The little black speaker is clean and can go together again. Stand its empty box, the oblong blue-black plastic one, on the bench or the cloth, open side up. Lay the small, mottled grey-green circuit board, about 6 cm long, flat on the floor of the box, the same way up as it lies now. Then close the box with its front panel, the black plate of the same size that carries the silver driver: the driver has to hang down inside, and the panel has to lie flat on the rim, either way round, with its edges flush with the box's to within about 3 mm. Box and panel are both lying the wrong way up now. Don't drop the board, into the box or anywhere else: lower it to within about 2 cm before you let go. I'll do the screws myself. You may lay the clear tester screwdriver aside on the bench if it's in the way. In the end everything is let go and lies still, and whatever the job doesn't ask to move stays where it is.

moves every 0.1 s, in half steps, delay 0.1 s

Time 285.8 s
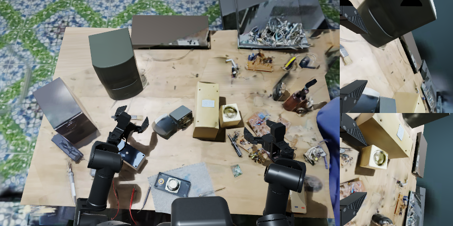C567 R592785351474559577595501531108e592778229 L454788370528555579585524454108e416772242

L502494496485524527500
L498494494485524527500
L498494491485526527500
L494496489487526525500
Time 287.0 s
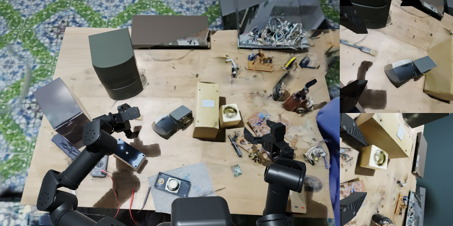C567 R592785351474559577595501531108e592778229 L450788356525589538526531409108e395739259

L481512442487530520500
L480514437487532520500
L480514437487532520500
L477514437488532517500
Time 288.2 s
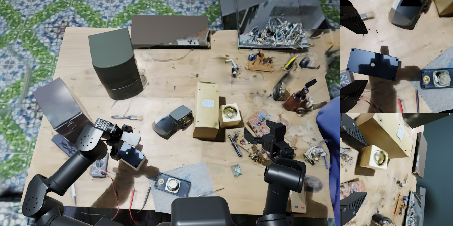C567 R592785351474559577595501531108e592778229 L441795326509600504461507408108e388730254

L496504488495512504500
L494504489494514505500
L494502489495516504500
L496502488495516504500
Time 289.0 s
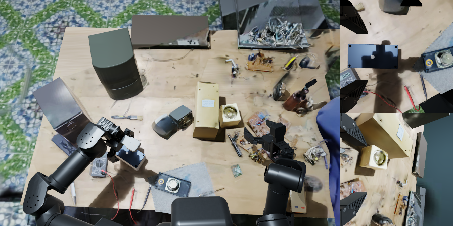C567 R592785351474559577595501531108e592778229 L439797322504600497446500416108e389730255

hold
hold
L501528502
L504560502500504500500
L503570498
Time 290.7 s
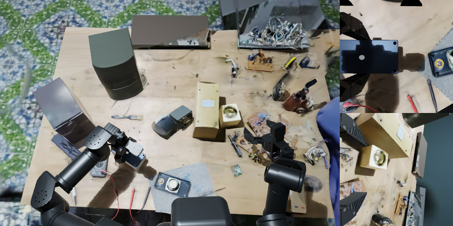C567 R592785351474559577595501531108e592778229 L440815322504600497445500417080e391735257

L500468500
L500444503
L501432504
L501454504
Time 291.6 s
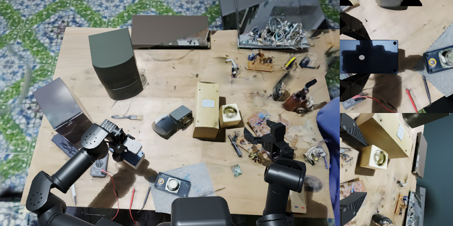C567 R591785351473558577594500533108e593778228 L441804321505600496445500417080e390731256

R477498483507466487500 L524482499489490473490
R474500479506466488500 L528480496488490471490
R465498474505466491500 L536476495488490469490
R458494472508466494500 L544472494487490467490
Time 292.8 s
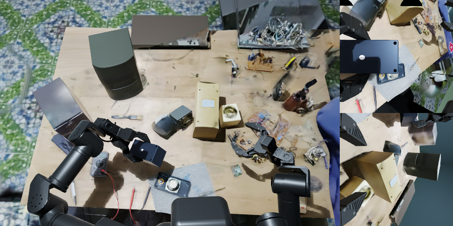C567 R565778337434549558559486579108e604772215 L467787317560577481461508408080e390734256

R446490469505482509500 L561472494493496478490
R446490469504482512500 L562472493493496475490
R442486467505480514500 L566470494492496473490
R450490471503482513500e501498492 L559474495493496478490
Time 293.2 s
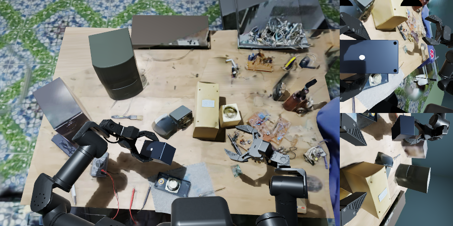C567 R554775330424541550549486586108e602773213 L479781316574565480466509406080e392737256

R451490472504480515500e504498495 L560474497493496475490
R450492471503478518500 L566474497492496473490
R460496478501484514500 L556482497493496478490
R461492479502484519500 L554480499493494475490
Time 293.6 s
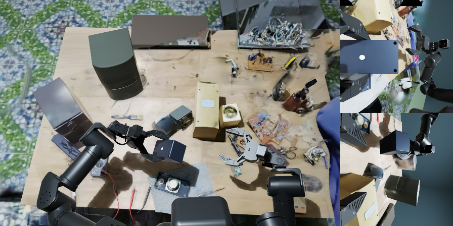C567 R544772324413531539538488592108e601773212 L492776316584550479471510405080e395741258

R456486476504478525500 L563476500493494468490
R472494486502486516500e506500508 L544488499494498479490
R477496490503486518500e510498513 L538492501494496479490
R474494482504478525500 L545484503492494470490
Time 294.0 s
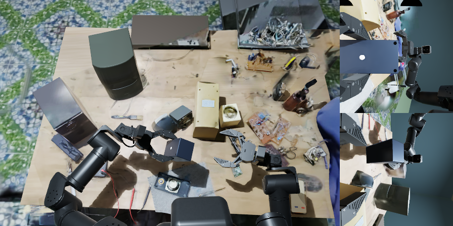C567 R537770321406518529528490596108e599774214 L501772316592534481476511404080e399747258

R473498485500476530500 L552486498489494466490
R475494491500478530500 L542488503490494467490
R486496498501488517500e501502522 L524496502495496481490e527536492
R489496499501490517500e507500522 L520498503495496481490e529538488
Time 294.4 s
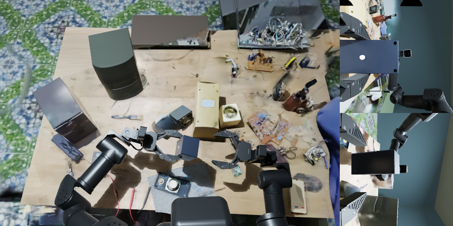C567 R532769317401499515515493599108e597776219 L510769316598513483481510402080e405755258

R488496491501484522500 L521492504493494475490
R489502496501488517500 L520496500493496480490
R494500502500496507500 L516498501494496482490
Re525490503 L514492505496496478490
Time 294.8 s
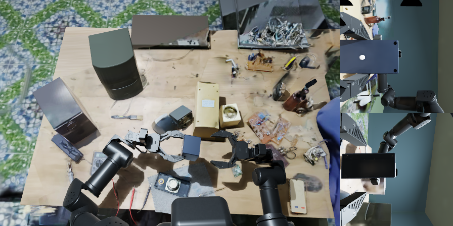C567 R530768316401488507508493599108e597777223 L514768316599498485485509401080e410761256

Re530488502 L516498501495496476490
R499504496 L511500501496496485490
L511500501495496484490
L512494503495496476490
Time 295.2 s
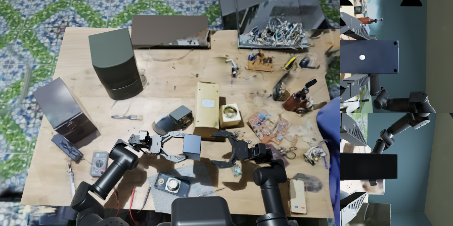C567 R530768316401488507508493599108e600775224 L516767317598485488489508401080e416766255

L514498499493496475490
L508502501496496488490
hold
hold
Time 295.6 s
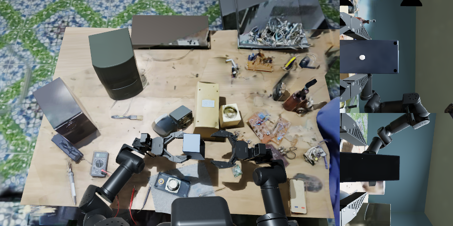C567 R530768316401487507508493599108e600775224 L518767317596473491492506400080e421770253

hold
hold
R479500499500500503500
R456500498499500506500
R450498498
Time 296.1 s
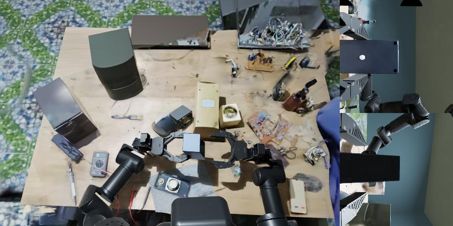C567 R528768316401487507508494600108e599776224 L518767317596473491492506400080e421770253

R460494500
R471494502e506498508
R477494503e512496509
R489498499499498498460
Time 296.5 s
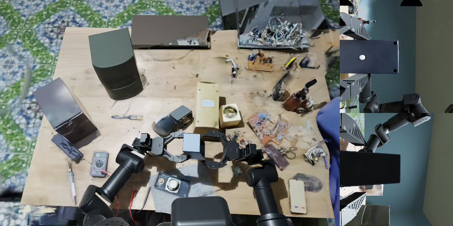C567 R520767316401485507508494600108e597777224 L518767317596473491492506400080e421770253

R496498501500498500460
R500500500500500500460
R500500500500500500460
R500500500500500500460
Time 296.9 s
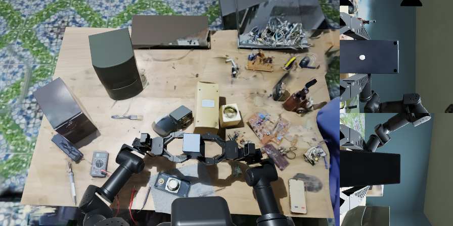C567 R519767316401485507507494600080e598776225 L518767317596473491492506400080e421770253

R500500500500500500460
R500500500500500500460
L500500500500500500529
L500500500500500500529
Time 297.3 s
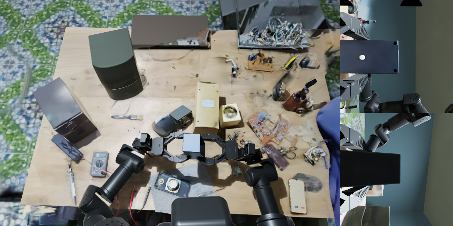C567 R519767316401485507507494600080e598776225 L518767317596473491492506400080e421770253

L500500500500500500526
L500500500500500500514
hold
hold
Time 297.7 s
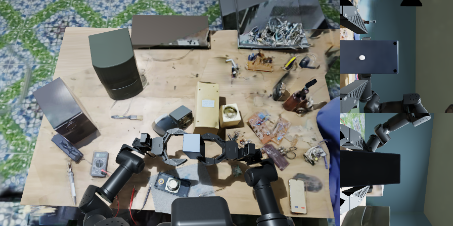C567 R519767316401485507507495600080e598776225 L518767317596473491492506400108e421770253

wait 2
R520494500 L477506503
R540490497 L455514504
R543500500501500484490 L444522505
R533512500501498469490 L447522503500500503500
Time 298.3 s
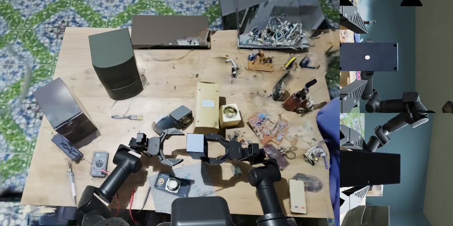C567 R524767316401487506507495600080e601775224 L513768317596473491492506401108e420770253

R520516500504496462490 L461516502
R510522500502496460490 L477508503
R507530502501496462490 L493504500
R507534502501496462490 L496504501
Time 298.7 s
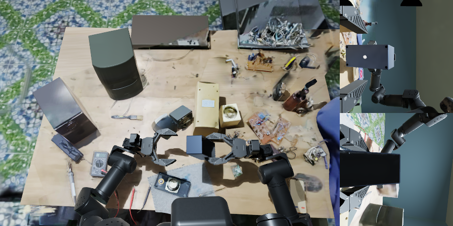C567 R527771316401513504503493600080e611769226 L506770318596474490492506401108e418769252

R508544501499496463490
R510546500501498462490
R511552501498498461490
R513554500498498461490
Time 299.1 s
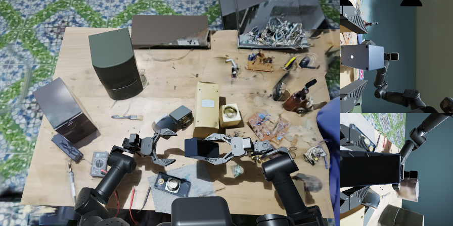C567 R529781317408540502500494600080e619764231 L506771318596474491492506401108e418769252

R514554502499500463490
R513552497499500463490
R513548497498500461490
R512542499498500461490
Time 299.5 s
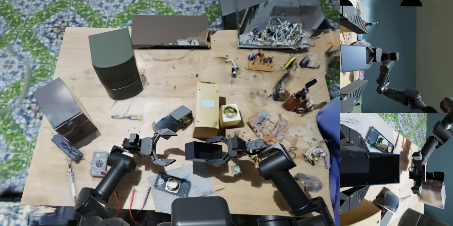C567 R533795316425566502500497600080e624758238 L506771318596474491492506401108e418769252

R509534498499500463490
R509528498499502463490
R507522500499502463490
R504516499499502463490
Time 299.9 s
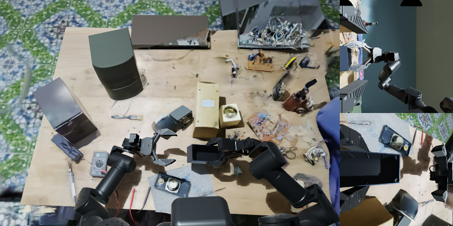C567 R536801316443582502501499600080e624755247 L506771318596474491492506401108e418769252

R500526500499502466490
R498532501498502468490
R496524498498500481490
R497520502501498494490
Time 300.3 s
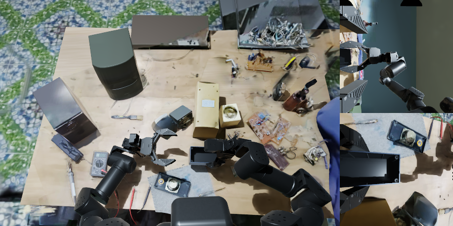C567 R537807316463593501504500600080e621753259 L506771318596474491492506401108e418769252

R500524503
R502526499
R500518500
R501516502
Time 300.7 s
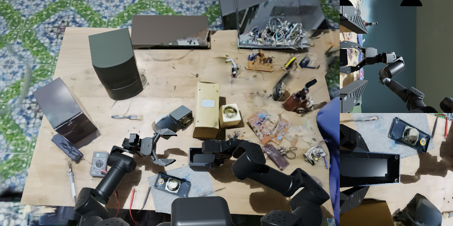C567 R537811316464593501503500600080e620754259 L506771318596474491492506401108e418769252

R500516503
R501516502
R501514502
R501512502
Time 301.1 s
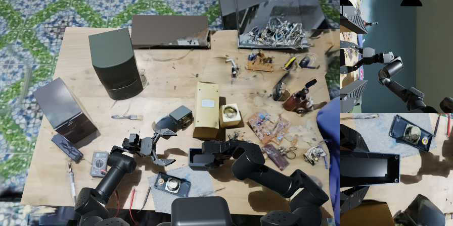C567 R537814316464593501503500600080e620755258 L506771318596474491492506401108e418769252

R500506503
hold
hold
hold
R500502503502500499529
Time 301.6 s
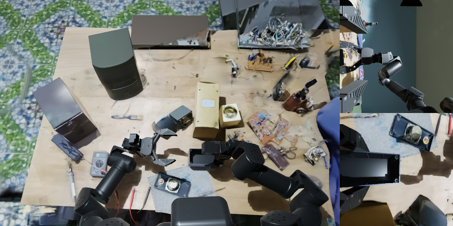C567 R537815316464593501503500600080e619755258 L506771318596474491492506401108e418769252

R500500500502500499529
R500500500500500500526
R500500500500500500514
hold
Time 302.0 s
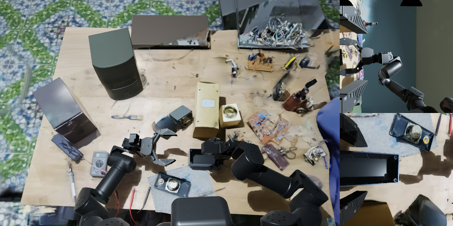C567 R536815316464593502503499600106e619755258 L506771318596474491492506401108e418769252

hold
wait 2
R509480498
R517458499
R536438500501494494500
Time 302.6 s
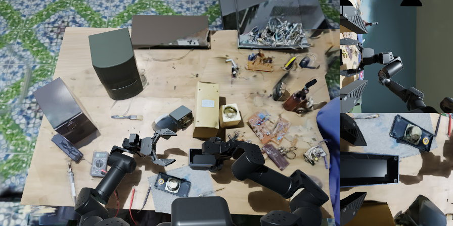C567 R537813315465593501503500600108e620754258 L506771318596474491492506401108e418769252

R549430495500490490500
R563458490502486486478
R568492480504484482478
R568510473501486482481
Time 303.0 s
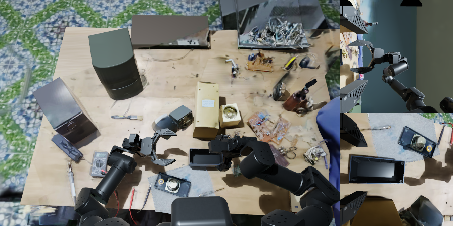C567 R547803314471596499495499600100e627745259 L506771318596474491492506401108e418769252

R566514472499486483491
R569518472501488484500
R570522469501488484500
R562520470502488483500
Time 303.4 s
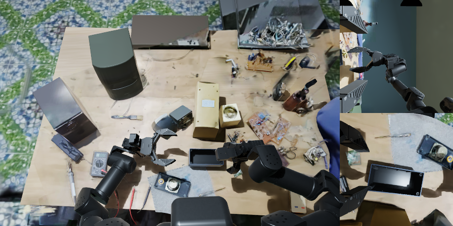C567 R560806309483598498485500599086e634737254 L506771318596474491492506401108e418769252

R553516474503490485500
R542514476500490487500
R535512480501492489500
R528510484501494492500
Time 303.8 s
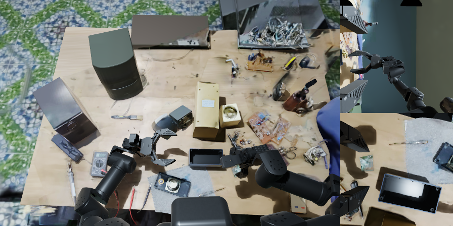C567 R570809305492600499479499598086e638731250 L506771318596474491492506401108e418769252

R517506487500496493500
R514504492501494492500
R511504491501492492500
R513506490503492490500
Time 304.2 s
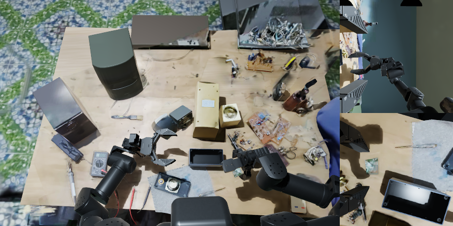C567 R574810303498600500475499597086e639729249 L506771318596474491492506401108e418769252

R517506492501492489500
R514506489501492489500
R512504493503494490500
R504502492
